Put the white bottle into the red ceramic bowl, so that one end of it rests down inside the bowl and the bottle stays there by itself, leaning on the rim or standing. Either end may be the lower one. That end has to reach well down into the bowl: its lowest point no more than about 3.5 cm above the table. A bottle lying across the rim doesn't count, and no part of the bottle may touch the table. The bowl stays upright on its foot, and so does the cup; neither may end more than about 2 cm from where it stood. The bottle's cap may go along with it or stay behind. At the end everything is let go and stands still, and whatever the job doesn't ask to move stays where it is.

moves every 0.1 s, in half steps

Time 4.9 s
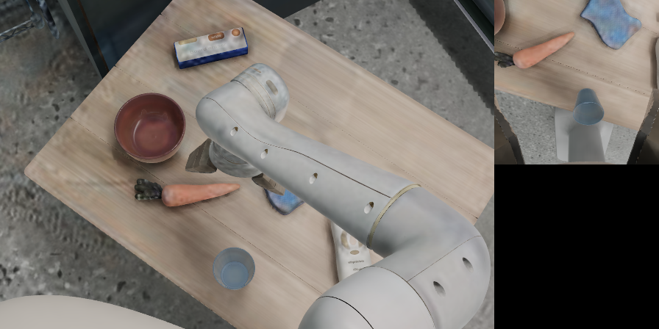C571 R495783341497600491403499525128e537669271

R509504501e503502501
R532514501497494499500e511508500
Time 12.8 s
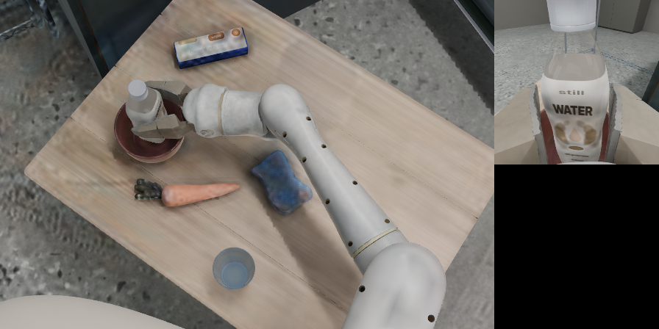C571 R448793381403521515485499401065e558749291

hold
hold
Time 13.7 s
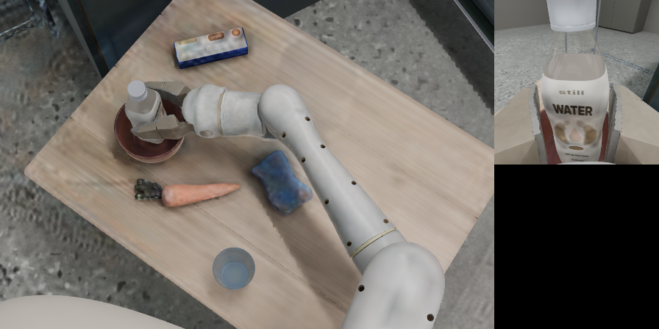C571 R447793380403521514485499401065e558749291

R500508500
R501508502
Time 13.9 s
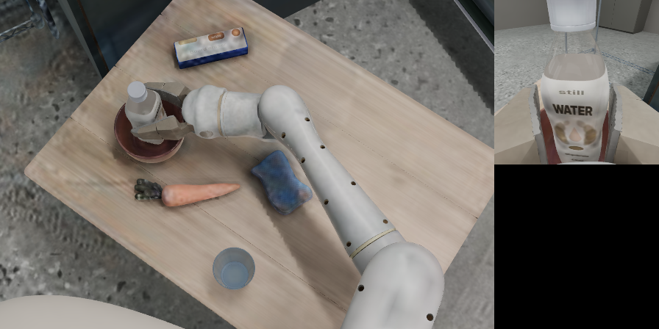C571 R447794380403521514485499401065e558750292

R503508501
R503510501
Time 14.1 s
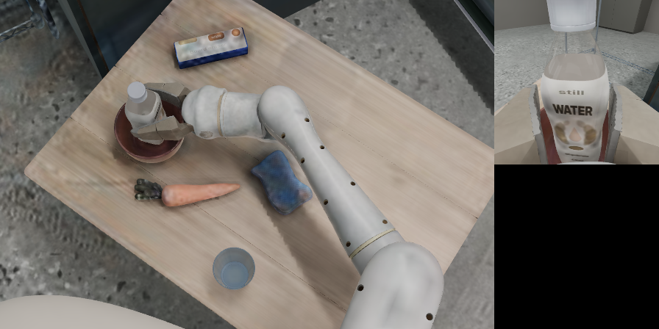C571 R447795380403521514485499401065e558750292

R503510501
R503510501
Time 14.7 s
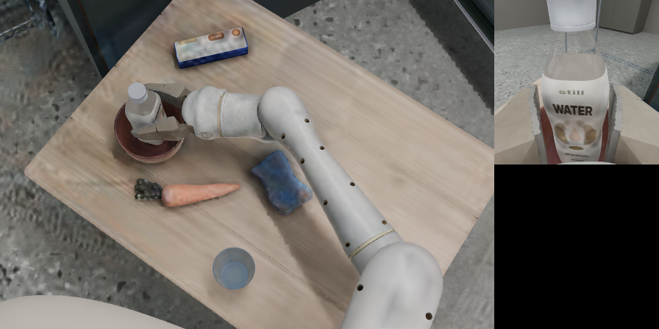C571 R447795380403520514485500401065e558751292

hold
hold
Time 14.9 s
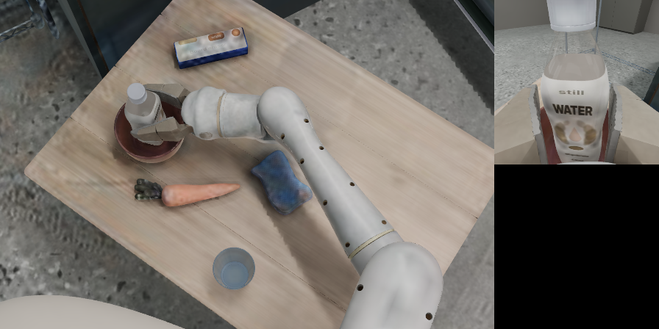C571 R447795380403521514485499401065e558751292

hold
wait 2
R501502502500500500536
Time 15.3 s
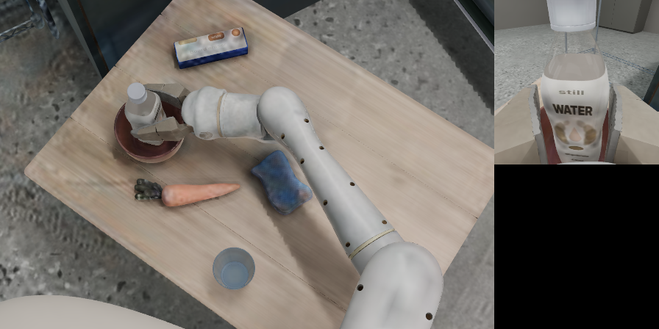C571 R447795380403521514485499401065e558751292

R501502502501500502536
R501500502501500502529
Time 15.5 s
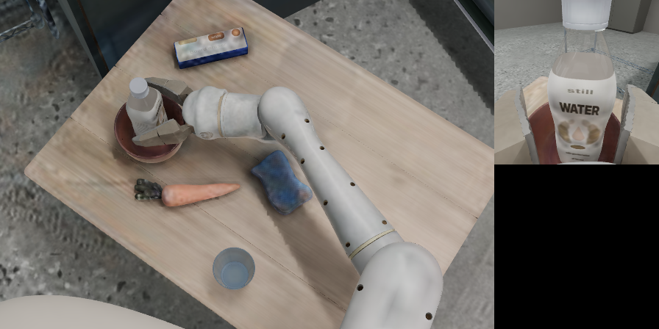C571 R447796380403521515485500401094e558751292

R499500498500500500510
hold
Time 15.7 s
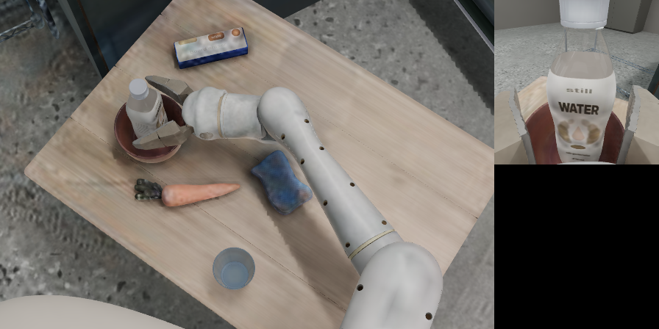C571 R447796380403521514485500401100e558751292

hold
hold
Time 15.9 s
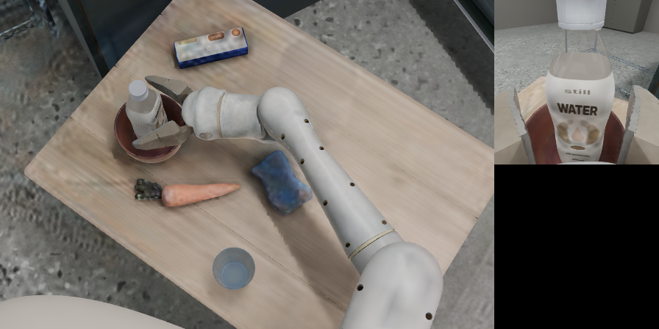C571 R447796380403521514485500401100e558751292

hold
R521484499
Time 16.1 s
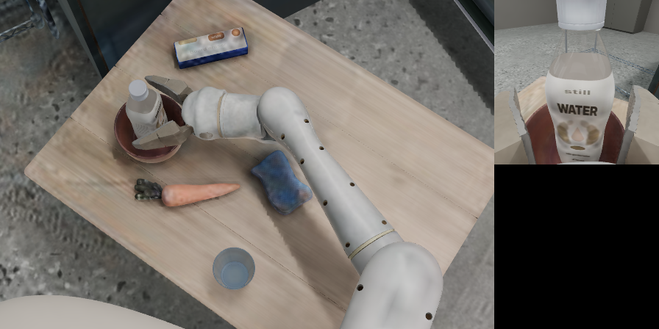C571 R448795380403521514485500401100e558750291

R541470495
R569450491
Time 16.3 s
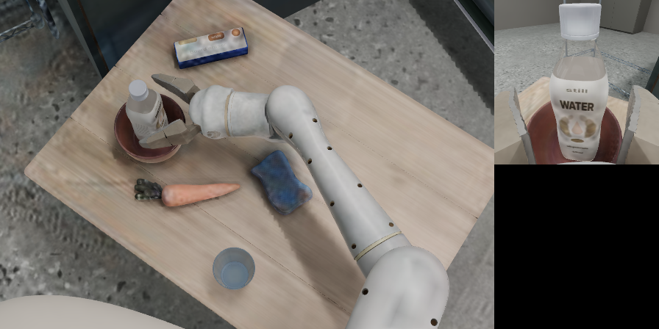C571 R452792379403521514486499401100e560748289

R587440487
R584442490
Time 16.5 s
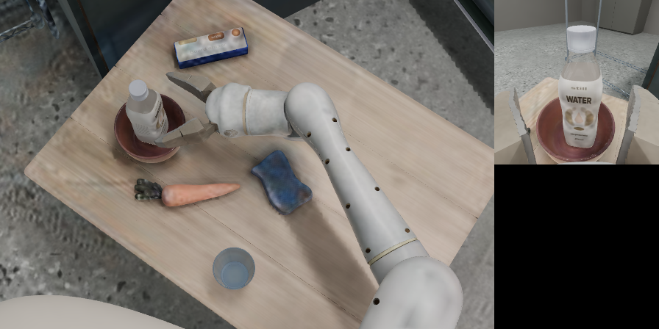C571 R458787378403521514486499401100e563746286

R573450494
R540472498
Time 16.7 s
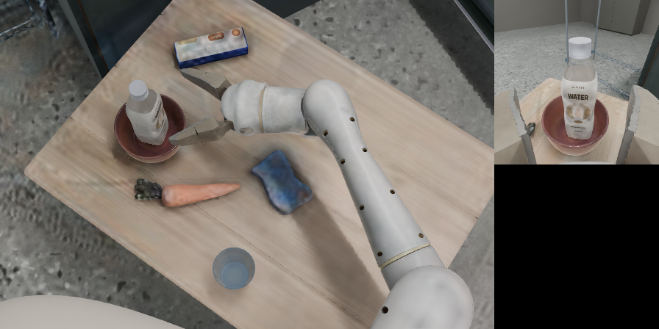C571 R466782377403521514485500401100e566742282

R517492500
hold
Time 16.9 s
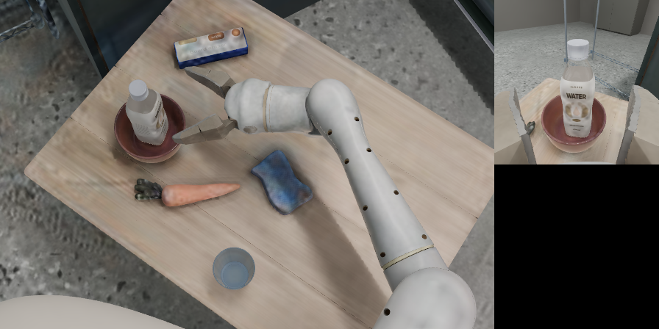C571 R467781377403521515485500401100e566742282

hold
hold
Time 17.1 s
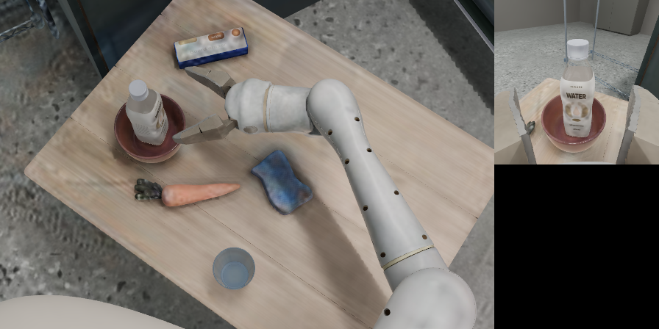C571 R467781377403521515485500401100e566742282

hold
hold
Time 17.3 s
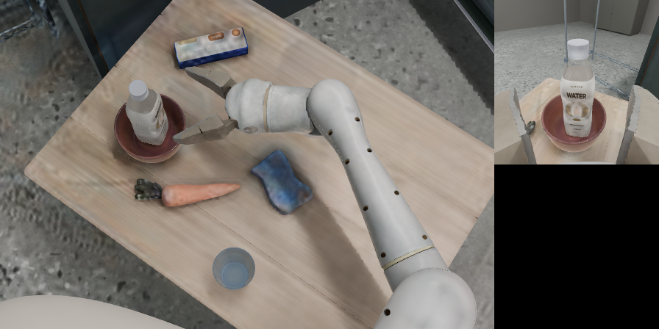C571 R467781377403521515485500401100e566742281

hold
hold
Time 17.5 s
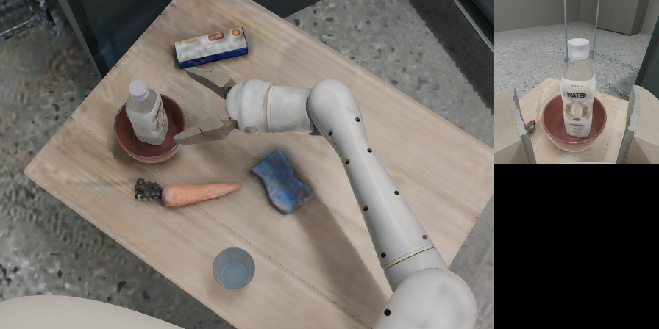C571 R467781377403521515485500401100e566742281

hold
hold
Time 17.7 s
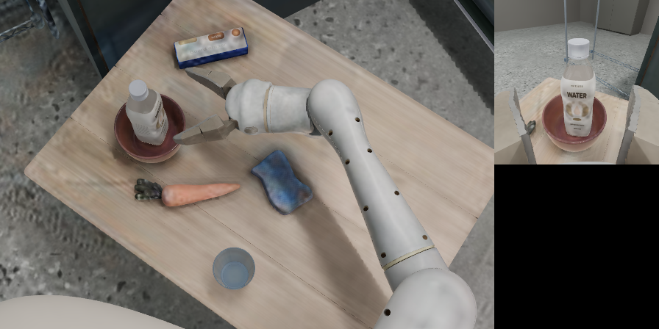C571 R467781377403521515485500401100e566742281

hold
hold
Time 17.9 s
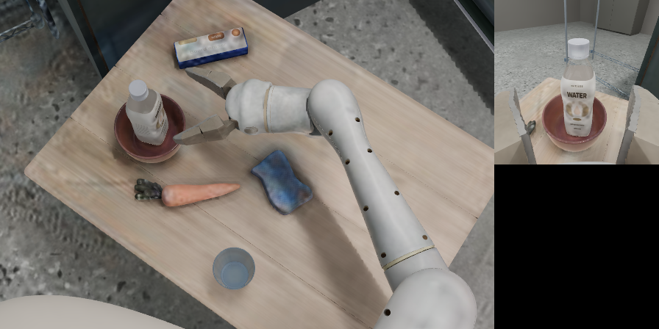C571 R468781377403521515485500401100e566742281

done
